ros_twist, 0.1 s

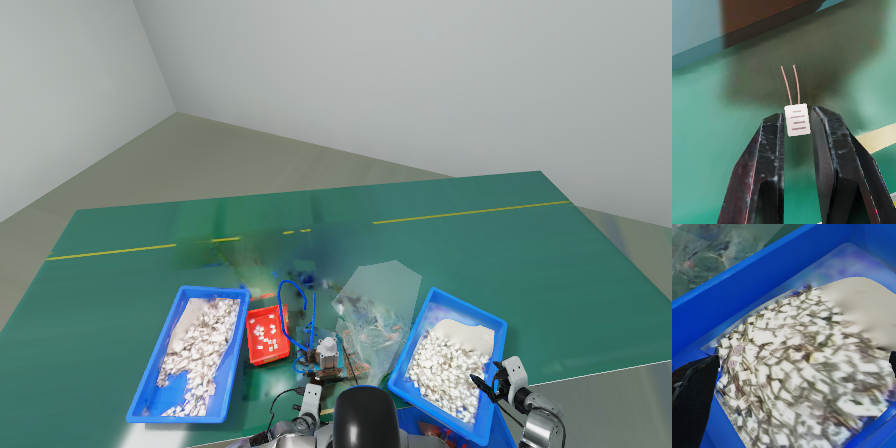R 205 -366 217, 72 37 -59, 39 -92 -9, 82. L 149 112 13, 54 -17 -83, -19 -98 8, 10. Camera -49 69 1094, 67 -1 -74, 1 -100 2

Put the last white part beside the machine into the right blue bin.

right_twist: {linear: {x: 0.000, y: 0.000, z: 0.000}, angular: {x: 0.00, y: 0.00, z: 0.00}}
right_gripper: {position: 0.082}
left_twist: {linear: {x: -0.027, y: -0.035, z: 0.038}, angular: {x: -0.05, y: -0.19, z: -0.52}}
left_gripper: {position: 0.000}
